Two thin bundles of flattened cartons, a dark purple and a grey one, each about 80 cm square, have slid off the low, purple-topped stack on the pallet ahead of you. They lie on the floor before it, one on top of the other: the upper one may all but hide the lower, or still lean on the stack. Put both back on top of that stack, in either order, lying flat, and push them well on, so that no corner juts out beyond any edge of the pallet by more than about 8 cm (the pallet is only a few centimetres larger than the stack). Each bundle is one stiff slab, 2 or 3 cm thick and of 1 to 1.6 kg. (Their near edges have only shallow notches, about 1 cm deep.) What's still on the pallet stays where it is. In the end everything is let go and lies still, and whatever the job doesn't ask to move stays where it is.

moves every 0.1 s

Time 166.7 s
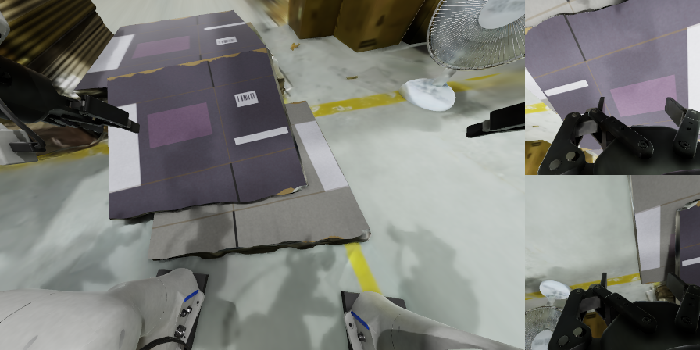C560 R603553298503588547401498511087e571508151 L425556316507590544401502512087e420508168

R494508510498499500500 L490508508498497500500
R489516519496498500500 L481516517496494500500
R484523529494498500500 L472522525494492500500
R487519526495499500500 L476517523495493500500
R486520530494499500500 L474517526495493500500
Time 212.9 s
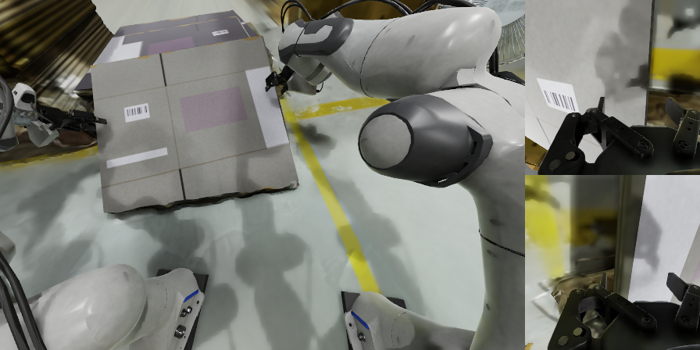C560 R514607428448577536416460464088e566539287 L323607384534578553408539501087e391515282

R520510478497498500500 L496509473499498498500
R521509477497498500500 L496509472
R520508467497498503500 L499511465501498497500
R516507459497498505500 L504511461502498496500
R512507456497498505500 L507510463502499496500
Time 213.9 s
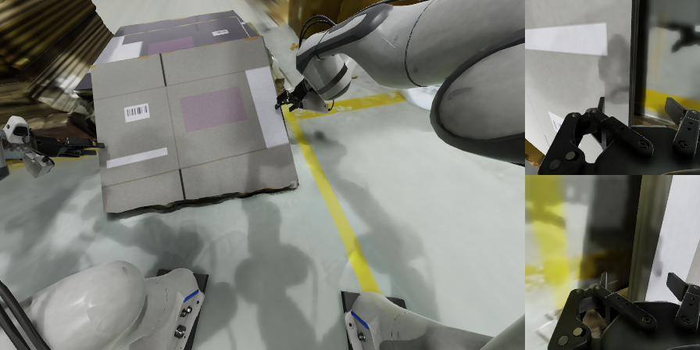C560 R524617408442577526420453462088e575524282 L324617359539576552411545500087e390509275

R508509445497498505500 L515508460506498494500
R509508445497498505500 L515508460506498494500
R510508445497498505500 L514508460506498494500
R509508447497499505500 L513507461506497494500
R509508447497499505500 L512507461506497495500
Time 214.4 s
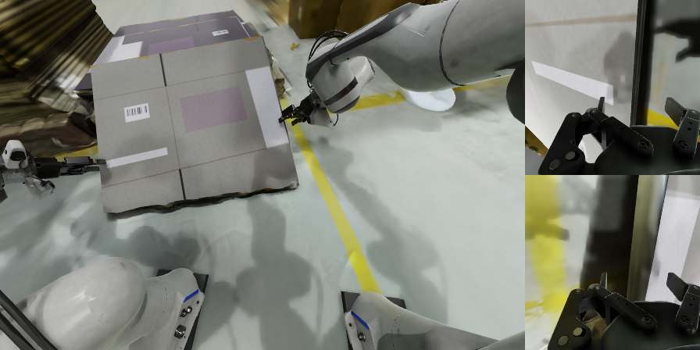C560 R526623391436575520425446462088e581516277 L330623342544572554415552501087e389505270

R509508447497499505500 L511507460506497495500
R508508448497499505500 L510507462505497495500
R508508448497499504500 L510508462505497495500
R507508448497498504500 L510508462505497495500
R506506452498498504500 L509508466505497496500
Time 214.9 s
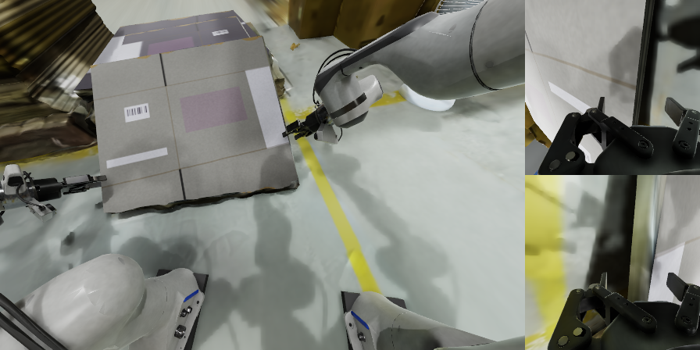C560 R529630375432572515429440463088e585511273 L335629326549567556418558502087e387503265

R503505454498498504500 L509508468505497497500
R501504458498499504500 L509507473504497498500
R499503462498499503500 L508506478504497499500
R499500470499499503500 L504503485503498499500
R498499475 L502502489503498500500
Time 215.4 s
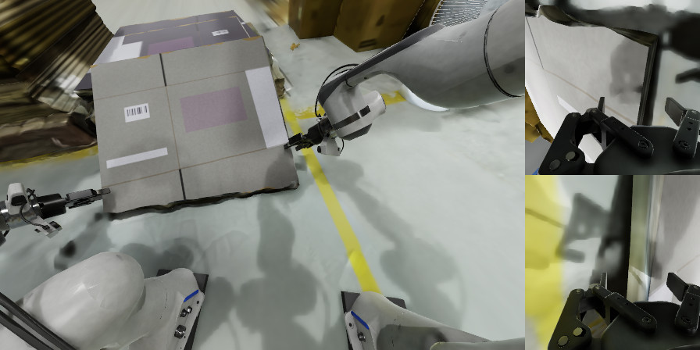C560 R530635362430571510431437463088e587508270 L340634314551563558421561503087e385503263

R497498480500500502500 L501501491503497500500
R497498482 L500501492502497501500
R497497484500500501500 L499501493502497501500
R498497486 L497500495502497501500
R499497487 L496500495502497501500
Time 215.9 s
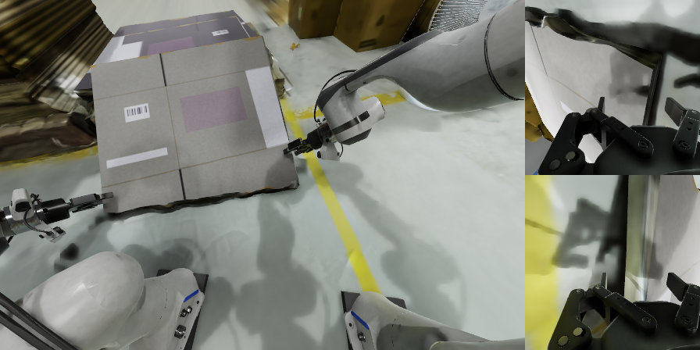C560 R528637356430571508432436463088e587508270 L344636311552562558422562504087e385503262

R499497488500501501500 L496501495502497501500
R499497489 L495501495502497502500
R500496491 L494500497502497502500
R500495494 L492498499502496502500
R500494495 L490497501501496502500
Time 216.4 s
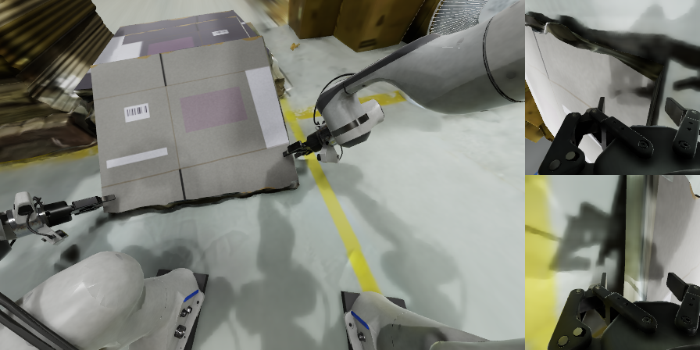C560 R528639354429571506433436464088e587507270 L345637309553562558422562505087e385503262

R500493497 L489497501501496502500
R500493497 L489497502501496502500
R501493497 L489497501501496502500
R501494497 L491498501501497502500
R502496497 L493499500
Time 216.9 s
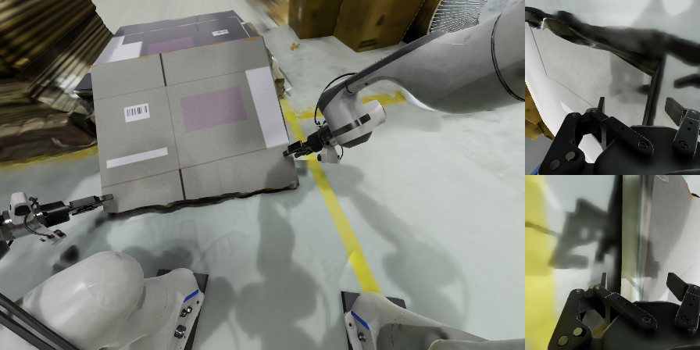C560 R528637353429570508433435464088e587507269 L344636309551562560421561504087e385503261

R501498498 L496501500
L498501501
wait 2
R499501502
R499501502
R499501502
R499501502
R499501502
R499501502
R499501502
R493501501 L507501502
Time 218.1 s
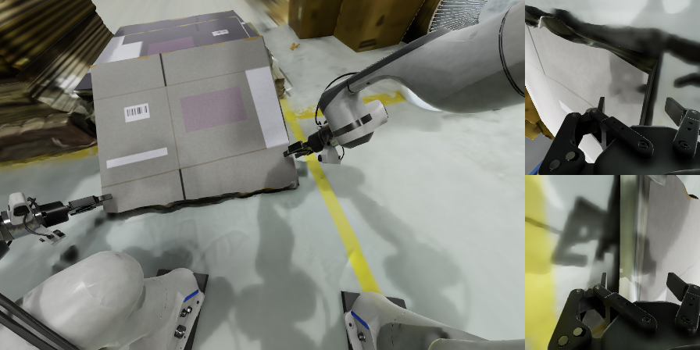C560 R528637352429570508432436464088e587505268 L343636309550562561420561503087e385502261

R488500499 L513501503
R483500498 L518500504
R480501497 L521498505
R479502496 L522496505
R478503495 L523495505
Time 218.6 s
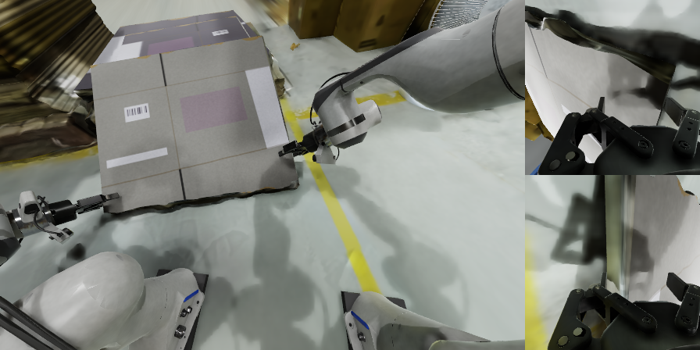C560 R522635352429569509433436463088e586505268 L349637311550562560421561503087e387501261

R478503494 L524494505
R477502494 L525493505
R475495493 L523488505500499500500
R472488492 L526482506
R471475496496500501500 L526469509500500496500
